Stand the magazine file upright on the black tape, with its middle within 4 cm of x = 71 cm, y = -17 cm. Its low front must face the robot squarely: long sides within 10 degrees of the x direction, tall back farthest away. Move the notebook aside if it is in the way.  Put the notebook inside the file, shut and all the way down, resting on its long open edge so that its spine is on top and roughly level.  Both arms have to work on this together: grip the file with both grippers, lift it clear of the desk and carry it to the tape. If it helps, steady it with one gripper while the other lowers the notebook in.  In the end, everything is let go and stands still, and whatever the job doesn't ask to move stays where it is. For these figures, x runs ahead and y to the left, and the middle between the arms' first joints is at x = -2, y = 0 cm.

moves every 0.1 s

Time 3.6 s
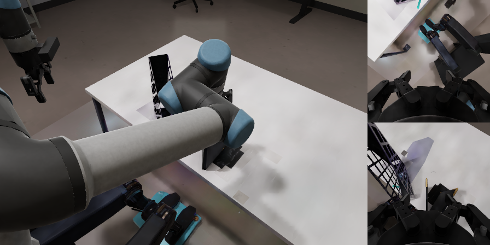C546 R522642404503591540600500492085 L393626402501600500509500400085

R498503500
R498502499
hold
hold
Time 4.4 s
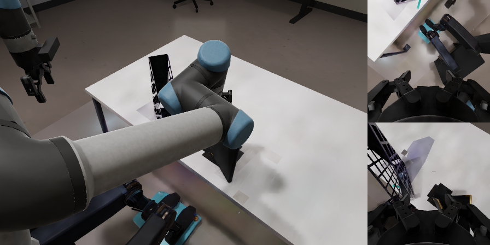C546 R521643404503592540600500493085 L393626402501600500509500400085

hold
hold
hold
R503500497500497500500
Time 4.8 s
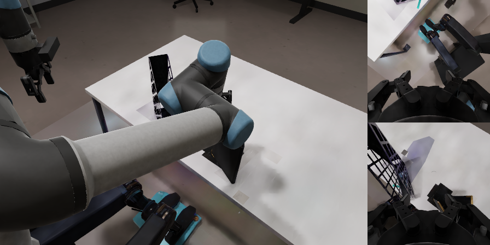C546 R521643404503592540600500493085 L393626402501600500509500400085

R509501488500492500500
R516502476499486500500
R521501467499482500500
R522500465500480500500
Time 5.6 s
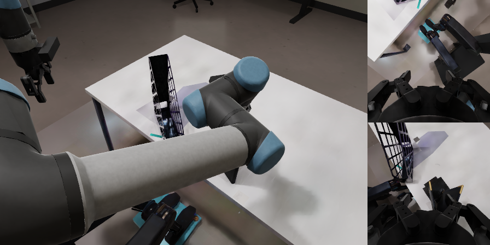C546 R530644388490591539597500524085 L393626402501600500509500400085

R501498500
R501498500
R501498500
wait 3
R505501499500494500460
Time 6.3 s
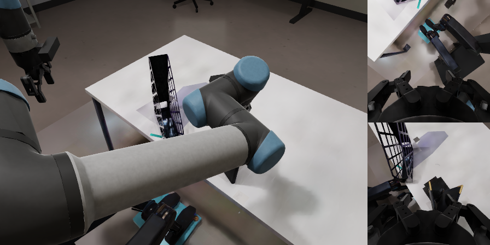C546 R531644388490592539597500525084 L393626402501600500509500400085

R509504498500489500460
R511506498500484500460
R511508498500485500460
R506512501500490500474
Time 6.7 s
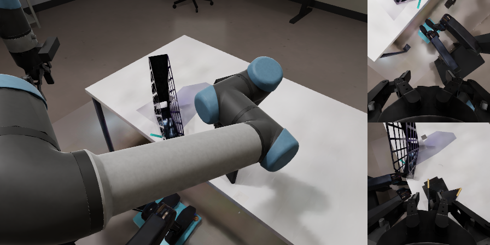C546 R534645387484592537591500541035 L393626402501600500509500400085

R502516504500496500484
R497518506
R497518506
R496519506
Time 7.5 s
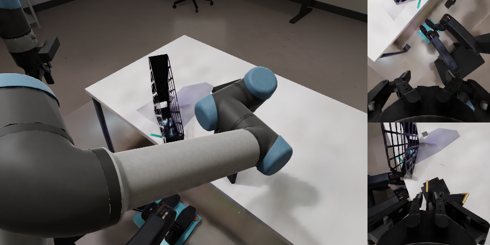C546 R533654391484592537591499542026 L393626402501600500509500400085

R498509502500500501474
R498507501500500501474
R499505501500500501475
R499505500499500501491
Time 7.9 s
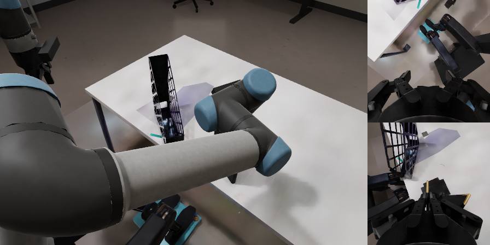C546 R533654391483591537591499542006 L393626402501600500509500400085

R499505500499500501494
R499505500499500501494
R499505500500500501494
R499505500
R499505500
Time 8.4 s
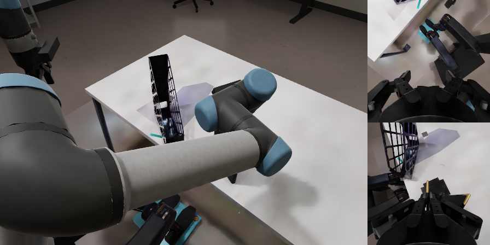C546 R533655391483591537591499542006 L393626402501600500509500400085

R498505500
R499505500
R499499500
R499494500
R499483500
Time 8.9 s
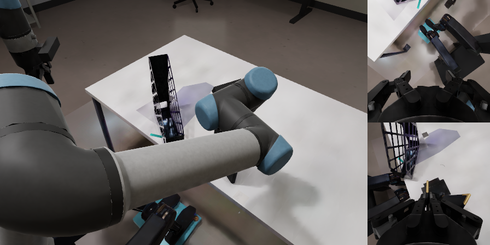C546 R533653391482591537591500542006 L393626402501600500509500400085

R499475500
R499473500
R500478500
R500488501
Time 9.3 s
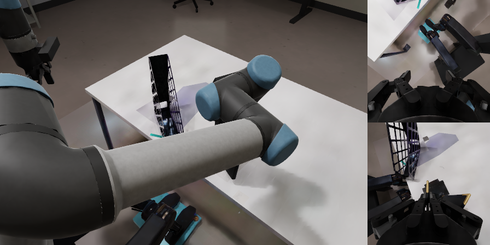C546 R533646391482591537591501542006 L393626402501600500509500400085

R500493501
R500497501
R500497500
R500498500
R500498500
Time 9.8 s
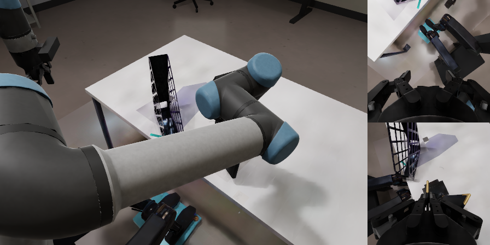C546 R533645391482591537591501542006 L393626402501600500509500400085

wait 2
R503500500500501499494
R510502499499506499494
R520505497498513499494
R529509494498520500494
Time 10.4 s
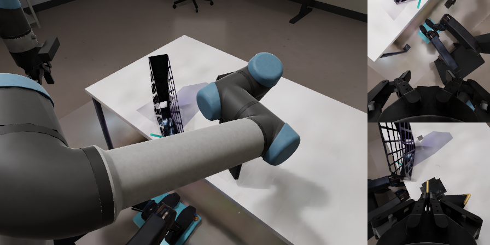C546 R537645390487592537594500533006 L393626402501600500509500400085

R537511492498524500494
R542513490498528500494
R545514489499531500494
R546514487500532500494
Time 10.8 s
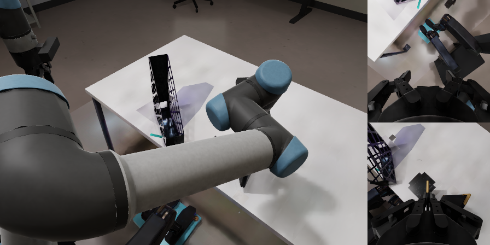C546 R552648387502592538600499498006 L393626402501600500509500400085

R544513486501531501494
R540512486501528501494
R534511488502524501494
R527509490502519500494
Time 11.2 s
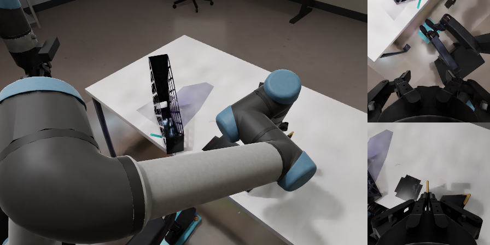C546 R566650382514592537594499465006 L393626402501600500509500400085

R517507494501512500494
R507506497500506500494
R502506499
R500505499
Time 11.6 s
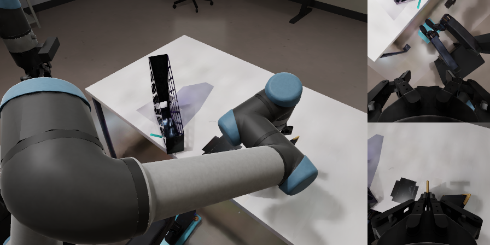C546 R569651381518591537591499458006 L393626402501600500509500400085

R500504499
R500504500
R501503500
R500502500
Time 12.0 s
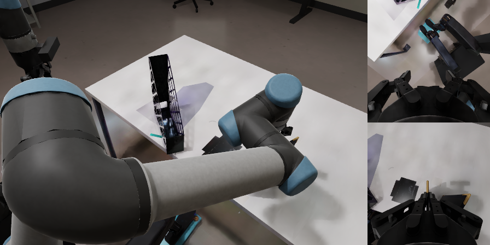C546 R569652381517591536591499458006 L393626402501600500509500400085

hold
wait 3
R500505500
R500509500
R500511500
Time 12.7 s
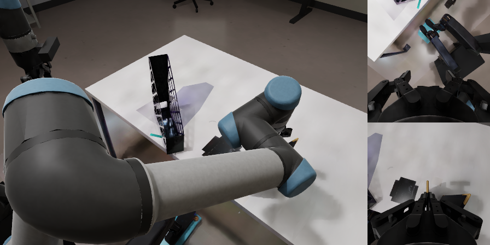C546 R569654381518591537591499458006 L393626402501600500509500400085

R500509500
R500506500500500501524
R500504500500500501524
R499504499500500501524
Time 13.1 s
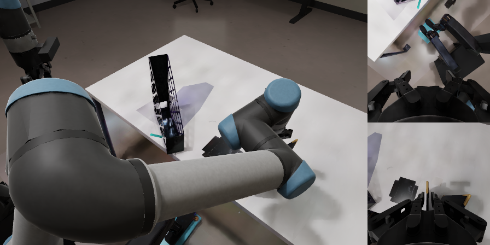C546 R569655381517591537591500458024 L393626402501600500509500400085

R499503499500500500512
R499503499
hold
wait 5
R499492498
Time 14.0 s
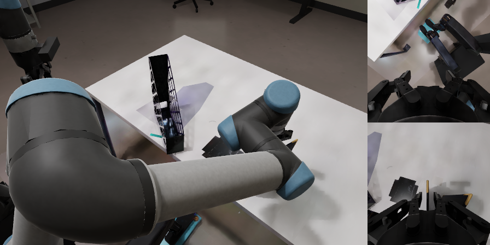C546 R569656381517591537591500458030 L393626402501600500509500400085

R498485496
R497471492
R496461490
R497461491
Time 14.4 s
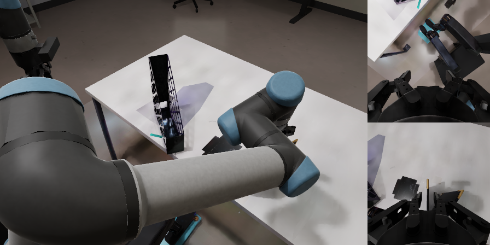C546 R567647378517592536591500458030 L393626402501600500509500400085

R497469494
R499482497
R500489499
R501494500
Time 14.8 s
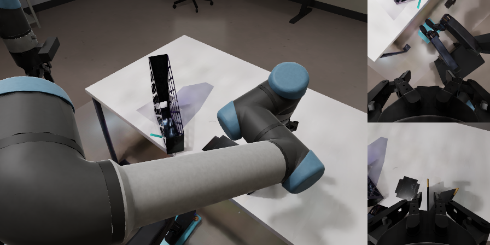C546 R567642377517592537591500458030 L393626402501600500509500400085

R501495500
R500495500
R500495500
R500497500
hold
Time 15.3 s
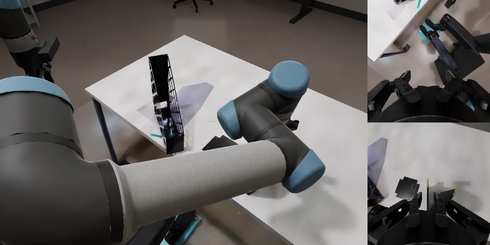C546 R567641377517591537591500458030 L393626402501600500509500400085

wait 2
L501500501
L504498502500497500500
L509497505501494500500
L514494509502489500500
L519493512502487501500
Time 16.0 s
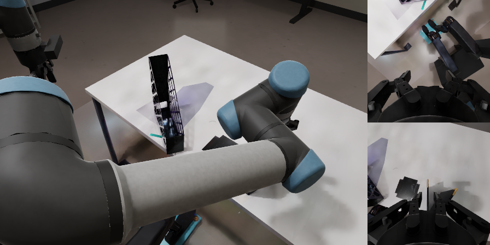C546 R567641377517591537591500458030 L396625404500600501517501402085

L524491514502484501500
L529491516503481501500
L533491518504478500500
L537491520504477500500
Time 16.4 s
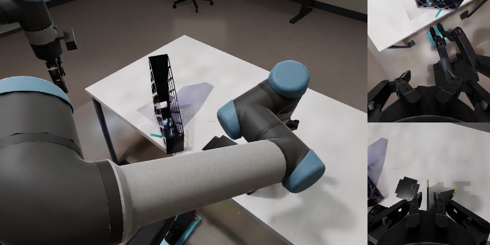C546 R567641377517591537591500458030 L406623409498600504541505409085

L540492521504475499500
L543493522505474499500
L545495522506472499500
L547496523506472499500
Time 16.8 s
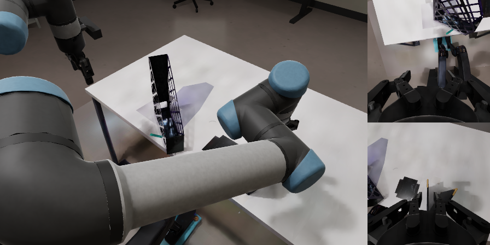C546 R567641377517591537591500458030 L419621416497600509565509425085

L549498523506471498500
L550500523506471497500
L550503522506471497500
L549505521506471496500
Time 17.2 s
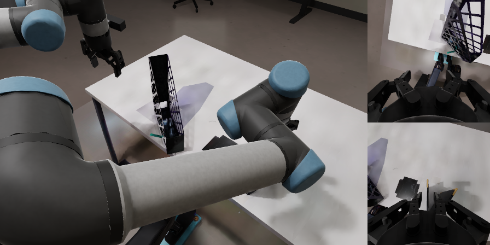C546 R567641377517591537591500458030 L439622425495599515590511459085

L549506520506472496500
L548508519506473496500
L546509518506474496500
L543510516506476496500
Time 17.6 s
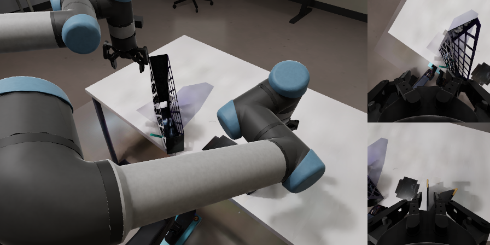C546 R567641377517591537591500458030 L455625432493598520599509493085

L540510514506478495500
L536510512505480496500
L532510511504482496500
L528509509504485496500
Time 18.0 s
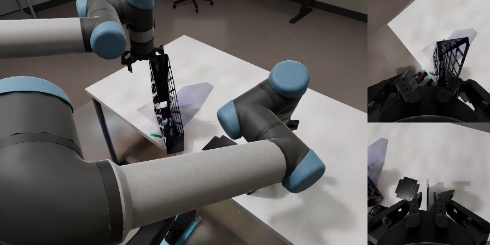C546 R567641377517591537591500458030 L467629437492597524598504518085

L523508507503488497500
L517505504503491498500
L511503503501495499500
L506501501
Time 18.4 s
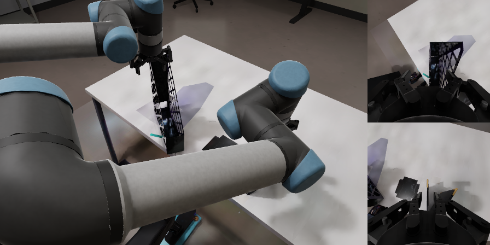C546 R567641377517591537591500458030 L472631438491596526596501528085

L503500500
L502499500
L502499500
L502499500
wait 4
R493505507501497501500
R473517523505489501500
